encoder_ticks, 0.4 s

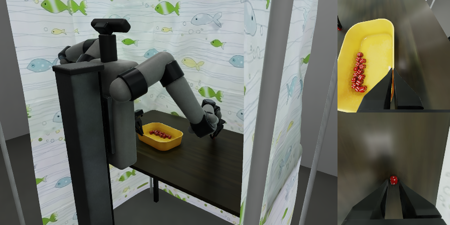R joints -19 28 -30 -99 -45 36 -71, 535 -142 21, 23 16 -96, 97 -13 21, 25. L joints -41 81 -83 -119 4 -12 -25, 251 124 55, 5 -69 -73, -98 11 -18, 3. Camera -593 -760 616, 72 60 -34, 64 -77 0
1830,2370,1704,922,1542,2456,1237,25,1582,2965,1102,690,2095,1917,1762,3

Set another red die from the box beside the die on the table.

1795,2422,1672,786,1543,2558,1159,26,1583,2965,1100,689,2095,1919,1760,0
